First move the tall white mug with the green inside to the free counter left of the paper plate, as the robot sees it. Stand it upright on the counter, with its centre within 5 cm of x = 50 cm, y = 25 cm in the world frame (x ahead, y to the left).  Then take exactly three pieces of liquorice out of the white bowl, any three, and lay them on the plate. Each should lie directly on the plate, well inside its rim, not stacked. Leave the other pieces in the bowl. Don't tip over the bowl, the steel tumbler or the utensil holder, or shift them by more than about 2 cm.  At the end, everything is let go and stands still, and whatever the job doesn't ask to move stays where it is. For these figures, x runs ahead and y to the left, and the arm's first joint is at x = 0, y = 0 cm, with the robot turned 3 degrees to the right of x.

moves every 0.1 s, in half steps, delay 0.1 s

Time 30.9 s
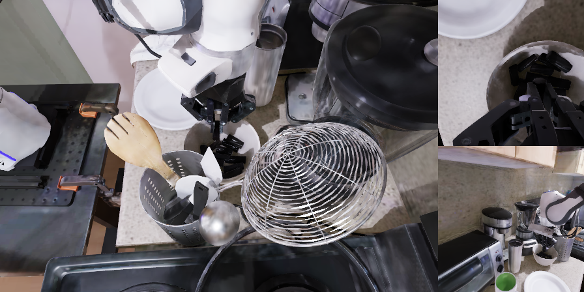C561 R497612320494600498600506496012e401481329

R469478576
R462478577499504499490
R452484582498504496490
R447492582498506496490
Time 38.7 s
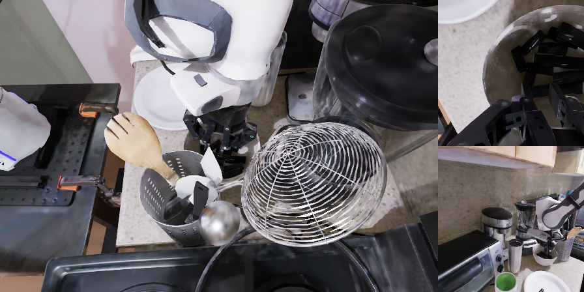C561 R496620310483598490597515481026e410485328

hold
hold
hold
hold
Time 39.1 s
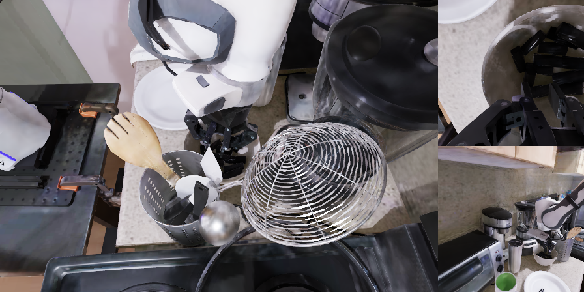C561 R496621310482598490597516481026e411486328

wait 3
R496514499
R491530497
R490538496
R490544496500498497500
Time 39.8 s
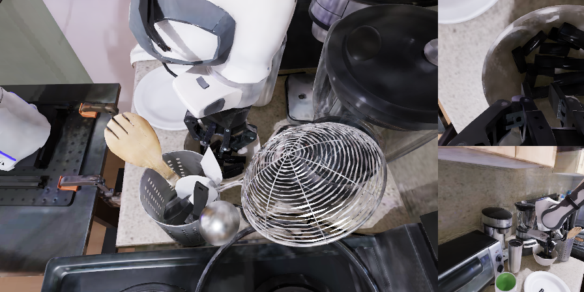C561 R495622310481598490597517481026e412486327

R494540497
R497534497498498493500
R498530496498500493500
R498526496
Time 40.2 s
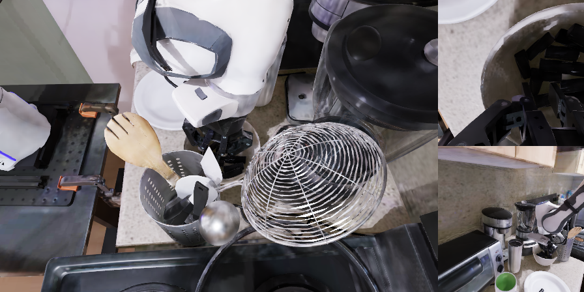C561 R494627310481598490597517482026e414487327

R498526496
R498526496
R498526496
R498526496
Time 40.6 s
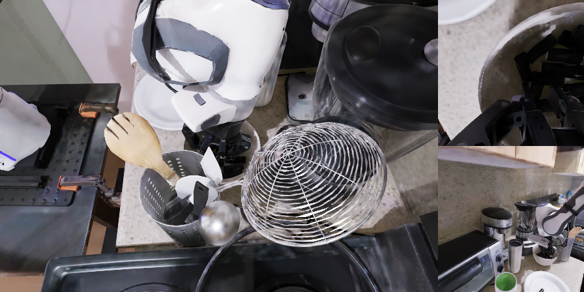C561 R493629310481598490597517482026e415488327

R500520494
R500514494
R501510496
R501508496
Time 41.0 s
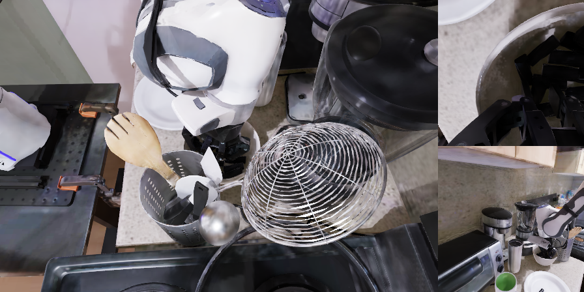C561 R493631310481598490597517482026e416489327

R501508496
R501508496
R501508496
R498506496
R497506497
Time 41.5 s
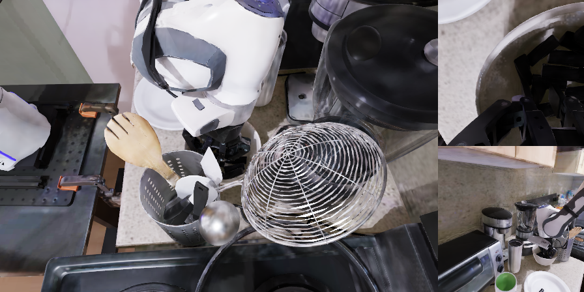C561 R494631310482598490597516482026e416489327

R496506499
R496506499499502499475
R496506499499502499475
R494506500499502499477
